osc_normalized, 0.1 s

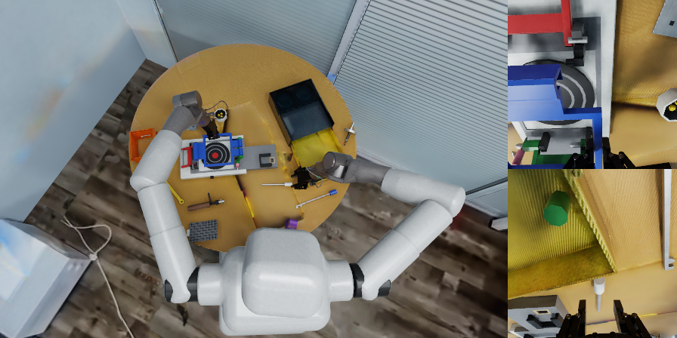R 366 -120 55, 3 46 -89, -100 5 -1, 34. L 564 192 92, 1 -26 -96, 100 7 -1, 9. Camera 38 52 1227, 31 -1 -95, -2 -100 0

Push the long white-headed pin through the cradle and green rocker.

[-0.001, -0.005, -0.006, 0.004, 0.002, -0.004, 0.02, 0.000, 0.000, 0.000, 0.000, 0.000, 0.000, 1.00]
